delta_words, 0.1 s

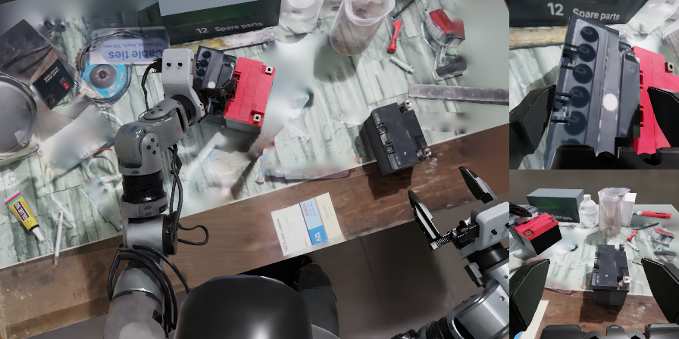R 275 669 91, -40 25 88, 92 7 40, 82. L -73 772 286, 38 66 65, 92 -37 -15, 82. Camera 861, 0 99 17, 100 0 0

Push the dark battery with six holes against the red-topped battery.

R right 0 tipaway 0 L right 28 up 4 near 7 cw 4 tipright 3 close 1
